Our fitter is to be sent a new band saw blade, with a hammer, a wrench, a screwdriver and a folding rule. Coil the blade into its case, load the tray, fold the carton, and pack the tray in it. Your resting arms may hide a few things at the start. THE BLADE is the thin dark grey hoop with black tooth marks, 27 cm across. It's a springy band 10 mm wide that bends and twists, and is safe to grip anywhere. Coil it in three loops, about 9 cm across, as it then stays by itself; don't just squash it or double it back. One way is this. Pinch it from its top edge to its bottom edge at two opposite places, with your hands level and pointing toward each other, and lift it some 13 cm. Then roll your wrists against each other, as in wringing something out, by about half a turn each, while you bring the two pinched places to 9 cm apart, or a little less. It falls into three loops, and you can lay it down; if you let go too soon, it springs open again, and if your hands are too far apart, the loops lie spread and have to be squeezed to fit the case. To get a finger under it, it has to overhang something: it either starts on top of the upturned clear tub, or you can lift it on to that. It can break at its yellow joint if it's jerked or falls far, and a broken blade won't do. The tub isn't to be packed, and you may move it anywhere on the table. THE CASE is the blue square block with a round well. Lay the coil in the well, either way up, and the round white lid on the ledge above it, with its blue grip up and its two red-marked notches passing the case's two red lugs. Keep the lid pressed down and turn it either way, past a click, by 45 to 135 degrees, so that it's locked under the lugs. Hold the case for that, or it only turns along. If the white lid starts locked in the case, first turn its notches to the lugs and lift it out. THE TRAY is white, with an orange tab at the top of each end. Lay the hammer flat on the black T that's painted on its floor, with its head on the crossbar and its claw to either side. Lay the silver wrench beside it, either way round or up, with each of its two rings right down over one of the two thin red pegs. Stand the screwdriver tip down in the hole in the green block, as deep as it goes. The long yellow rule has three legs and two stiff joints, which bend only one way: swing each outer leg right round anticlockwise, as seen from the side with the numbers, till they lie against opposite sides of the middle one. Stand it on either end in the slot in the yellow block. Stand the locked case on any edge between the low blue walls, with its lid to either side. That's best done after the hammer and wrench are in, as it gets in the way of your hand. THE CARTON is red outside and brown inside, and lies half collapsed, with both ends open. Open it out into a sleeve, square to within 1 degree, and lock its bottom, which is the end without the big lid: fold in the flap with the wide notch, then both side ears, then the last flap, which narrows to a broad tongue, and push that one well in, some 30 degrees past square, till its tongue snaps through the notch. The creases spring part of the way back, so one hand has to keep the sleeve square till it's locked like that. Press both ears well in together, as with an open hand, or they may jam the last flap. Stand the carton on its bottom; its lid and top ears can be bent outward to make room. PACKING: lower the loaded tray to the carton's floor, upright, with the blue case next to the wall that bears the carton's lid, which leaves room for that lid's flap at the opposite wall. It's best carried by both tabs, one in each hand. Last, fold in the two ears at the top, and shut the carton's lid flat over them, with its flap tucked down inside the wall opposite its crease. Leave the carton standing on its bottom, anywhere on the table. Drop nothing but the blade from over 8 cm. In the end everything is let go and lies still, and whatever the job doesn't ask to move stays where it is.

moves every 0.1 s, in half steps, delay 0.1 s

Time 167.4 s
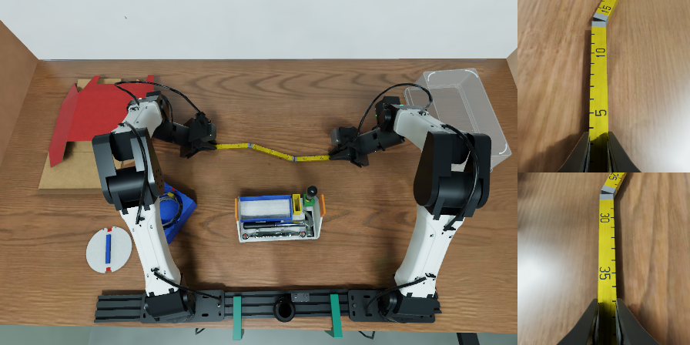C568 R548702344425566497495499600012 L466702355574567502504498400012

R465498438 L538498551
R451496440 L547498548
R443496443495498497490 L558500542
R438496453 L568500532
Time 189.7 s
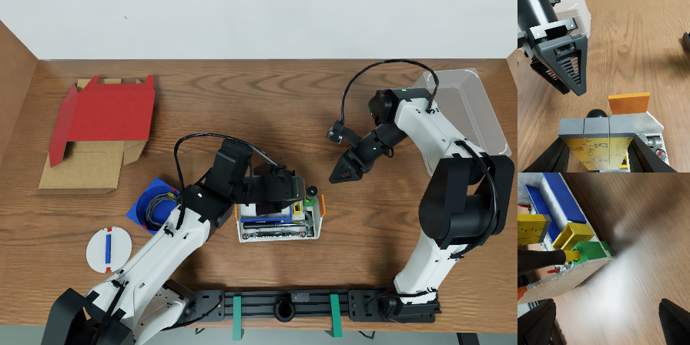C568 R545680322442576471544559567070 L522657305588546513506517402039

L505486496503504497490
L504488499
L504488499
L503488501
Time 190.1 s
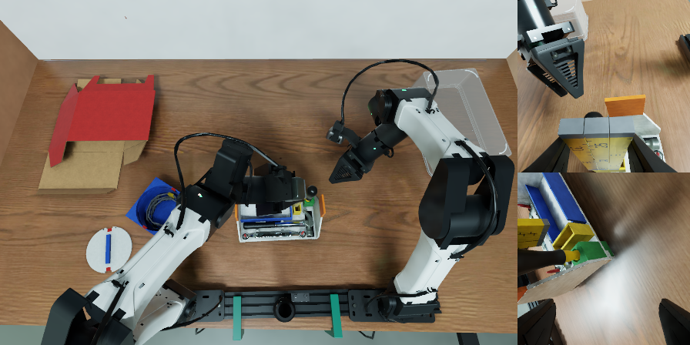C568 R545680322442576471544559567070 L522657304589545511504516401039

L509496501509498497490
L511502503515496495490
L506508500510496499490
L497522499501492504490
L497518503501492502490
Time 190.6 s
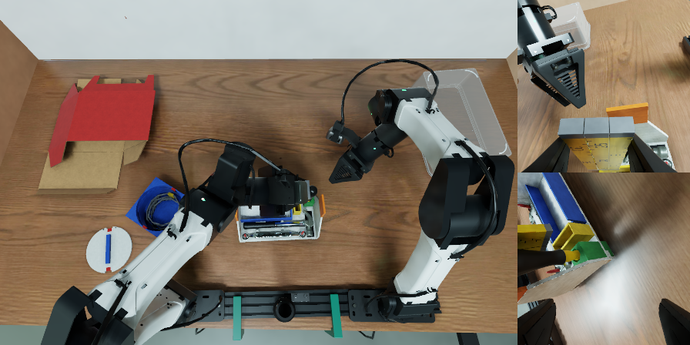C568 R545680322442576471544559567070 L524656304590542513503523403039

L495520504499492503490
L495522504497494503490
L495522504499494503490
L495524504499494503490
